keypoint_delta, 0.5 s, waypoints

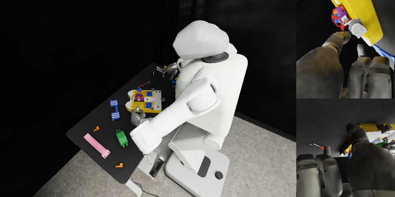R 194 845 1052, -27 93 -24, 85 11 -51, 56, tips -53 -64 200, -51 -132 201, -24 -79 96, -4 -83 91, 16 -88 80. L -84 857 647, 3 49 87, -98 16 -6, 25, tips -44 77 196, -43 110 196, -25 76 100, -5 79 94, 14 83 85. Camera 935, 0 74 67, 100 0 0

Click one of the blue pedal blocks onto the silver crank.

R567526499523513537551514584t500499500i500500500r500500500l500500500 L500500500495501500504499500t500500500i500500500
